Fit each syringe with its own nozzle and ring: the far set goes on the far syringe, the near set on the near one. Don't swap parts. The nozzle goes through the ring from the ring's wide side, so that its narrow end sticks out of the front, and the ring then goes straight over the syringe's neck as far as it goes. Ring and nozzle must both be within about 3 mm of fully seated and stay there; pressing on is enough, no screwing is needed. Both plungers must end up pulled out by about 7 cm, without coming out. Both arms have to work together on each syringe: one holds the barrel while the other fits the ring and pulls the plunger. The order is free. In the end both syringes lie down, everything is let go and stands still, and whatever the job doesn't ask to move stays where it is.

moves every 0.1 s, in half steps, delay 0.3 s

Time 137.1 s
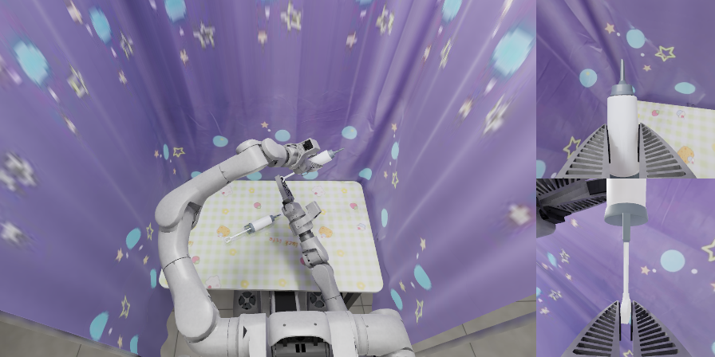C552 R513726431460467586537580548015e563766274 L551708435559565548534534412043e434663351

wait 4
R502498499
R502498499500500500537
R502500499500500500537
R501498502500500500523
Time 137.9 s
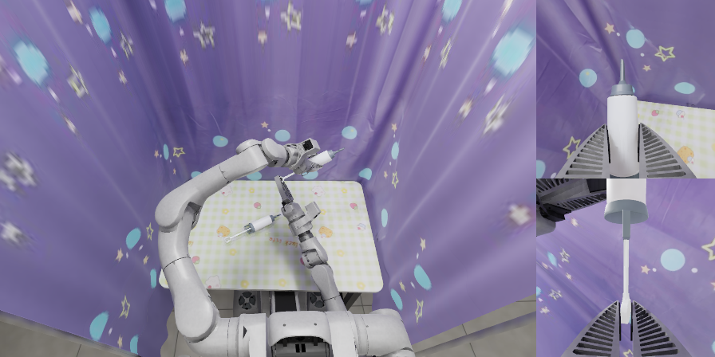C552 R512727431460467586537580548015e562766274 L551708435559565548534534412043e434663351

R501498502500500500505
hold
hold
hold
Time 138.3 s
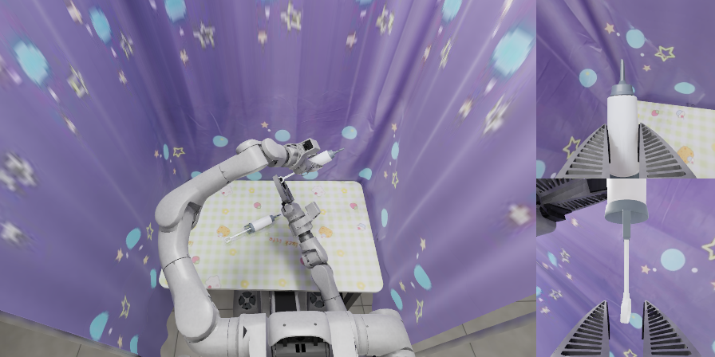C552 R512727431460467585537580548050e563766273 L551708435559565548534534412043e434663351

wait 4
R512510481e508500479
R529524444e524496440
R533532432e527494426
R519524459e516494454
R508510486
R505500497
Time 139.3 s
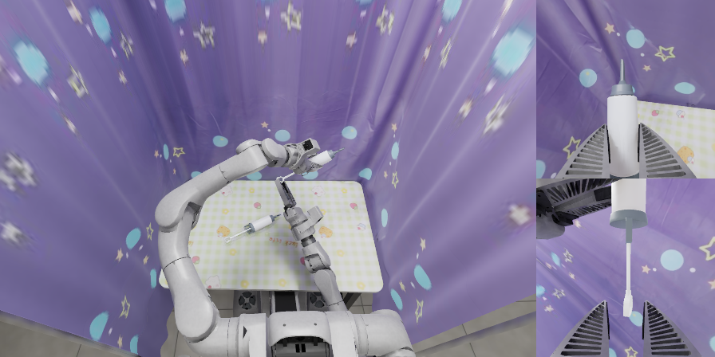C552 R515728425460466585537579549051e565765269 L551708435559565548534534412043e434663351

R503500498
R504500500
R504500500
hold
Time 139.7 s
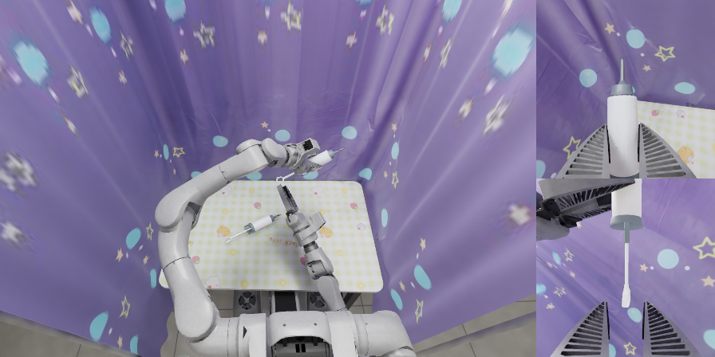C552 R516730421460467585537580548051e566765264 L551708435559565548534534412043e434663350

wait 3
L488516510498502501490
L475532520496504505490
L459544533495502508490
L456544535497502507490
L457544534496502505490
L455546530496500505490
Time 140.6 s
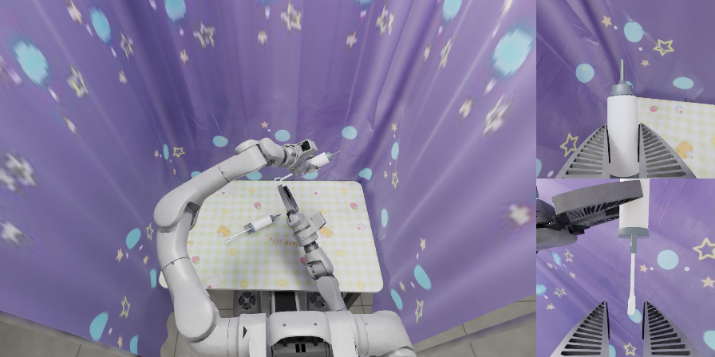C552 R516730421460467585537580548051e566765264 L549713437559567545531533411043e434663350

L455550530496500505490
L458552527496500505490
L457556525495500508490
L456560523495500508490
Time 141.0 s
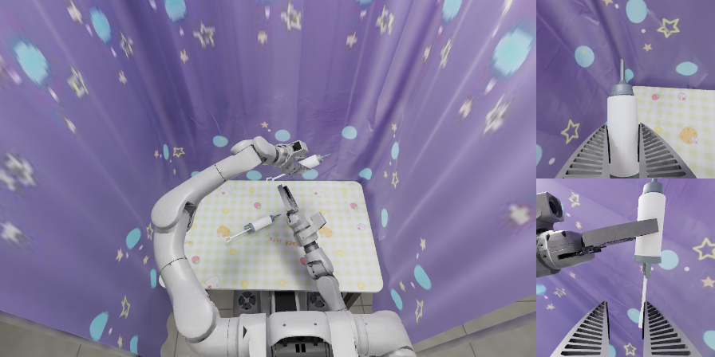C552 R516730421460467585537580548051e566765264 L541722443557571542528532409043e433663350

L459556521497500507490
L458560517495500508490
L457564515495500508490
L459560514494498506490
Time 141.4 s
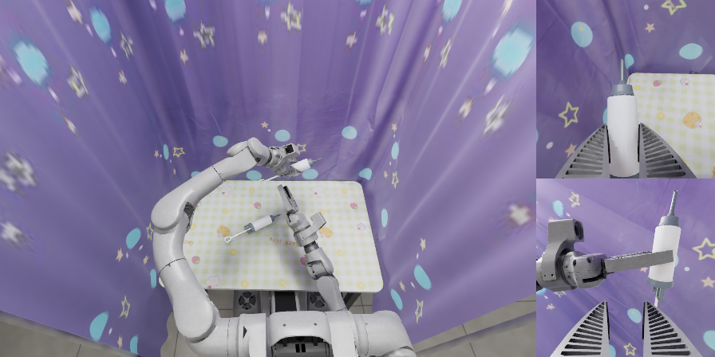C552 R516730421460467585537580548051e566765264 L533733447554574540526531408043e432665350

L460564511494498506490
L459568509495498508490
L461564506495500508490
L462564503494500509490
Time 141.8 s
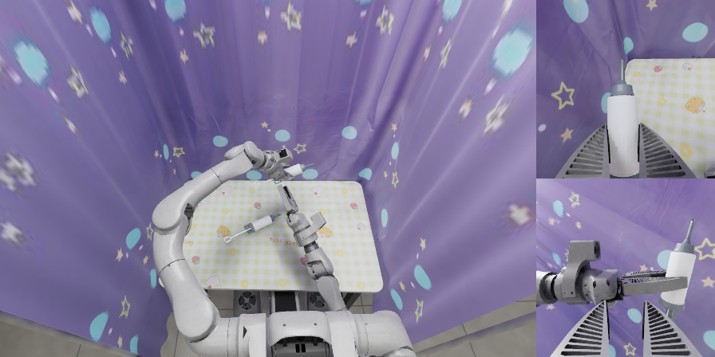C552 R516730421460467585537580548051e566765264 L526744450550578538525529408043e432668351

L462568503494498509490
L465566501495498508490e501532506
L467568497495500508490e499534506
L464576492494500509490
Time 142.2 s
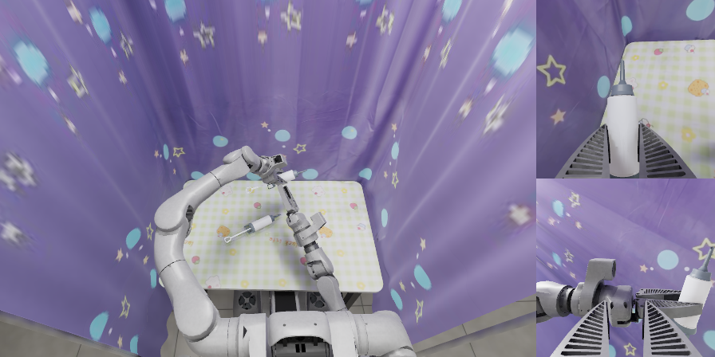C552 R516730421460467585537580548051e566765264 L518757452546581536524527407043e433671352

L465572493494498509490
L469570491494498509490
L469572489495500508490
L471570488495500508490
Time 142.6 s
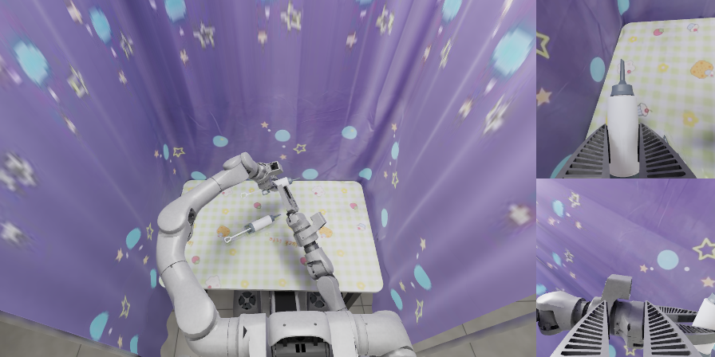C552 R516730421460467585537580548051e566765264 L512769451541585534523526406043e433676353

L469570489495500508490
L471572488495500508490
L475570487495502508490
L479562489497502507490
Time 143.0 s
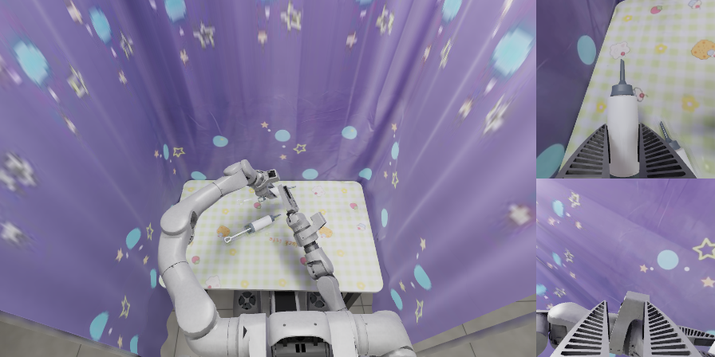C552 R516730421460467585537580548051e566765264 L507782449537588531522524405043e434681354

L486552490e504534502
L489544493498500504490e503530501
L489540490
L493532493
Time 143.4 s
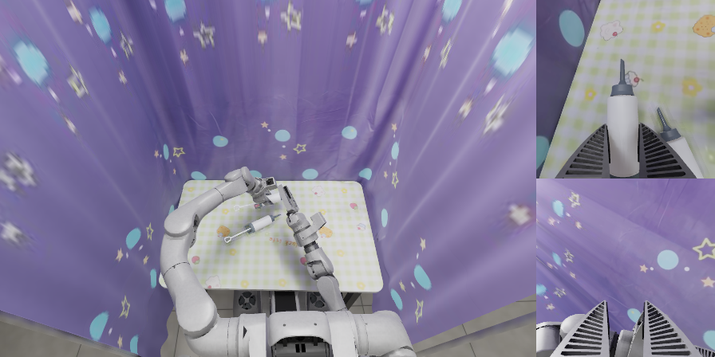C552 R516730421460467585537580548051e566765264 L503794448533590529520523405043e435685354

L496524498
L496522500
L496520500
L496518500
